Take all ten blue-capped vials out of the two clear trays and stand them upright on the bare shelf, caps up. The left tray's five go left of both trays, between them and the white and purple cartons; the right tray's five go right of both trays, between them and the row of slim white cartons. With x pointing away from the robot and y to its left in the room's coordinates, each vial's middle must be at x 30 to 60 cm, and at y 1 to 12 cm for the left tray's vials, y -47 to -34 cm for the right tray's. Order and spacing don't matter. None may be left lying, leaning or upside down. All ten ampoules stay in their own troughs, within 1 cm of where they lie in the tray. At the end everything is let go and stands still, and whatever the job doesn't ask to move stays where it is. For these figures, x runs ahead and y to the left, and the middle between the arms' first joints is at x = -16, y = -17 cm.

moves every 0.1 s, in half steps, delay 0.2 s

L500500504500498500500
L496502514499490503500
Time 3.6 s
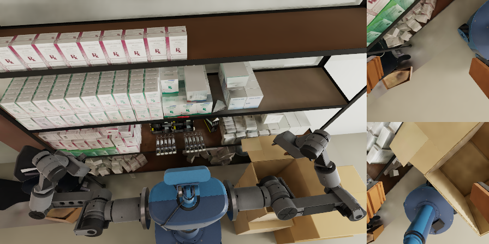C556 R619730361494595529575524438068 L372731342500596528582516445068

L498506529500482507500
L500508544499476510500
L503514556501472513500
L507520568503470517500
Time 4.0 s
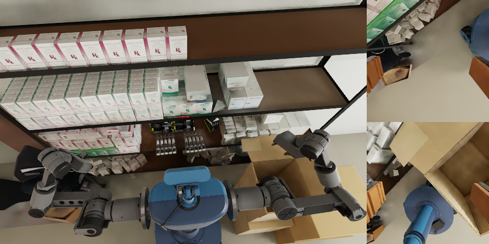C556 R619730361494595529575524438068 L373731345497596528586517451068

L516528579505470516500
L525540587509472516500
L540550592512476516500
L558562591515480514500
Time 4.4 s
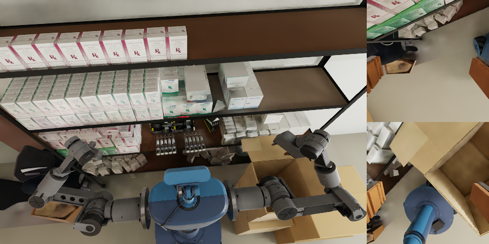C556 R619730361494595529575524438068 L376737362479594527593528476068

L577574589517488509500
L597584580518494503500
L617592566519498496500
L632596548516504488500
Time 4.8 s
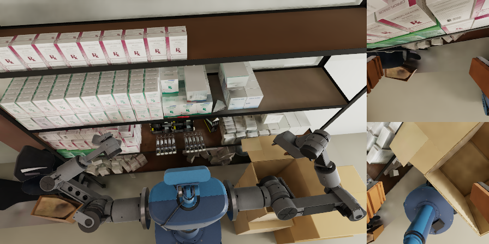C556 R619730361494595529575524438068 L390752382468588534593536494068

L643596528515508482500
L651590509513508479500
L649582490508508474500
L641570476504510472500
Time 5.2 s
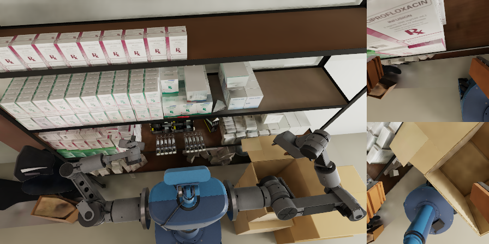C556 R619730361494595529575524438068 L416771391476587544596528497068

L625554469502508476500
L604540467500506479500
L576526472500504484500
L542512485501502490500
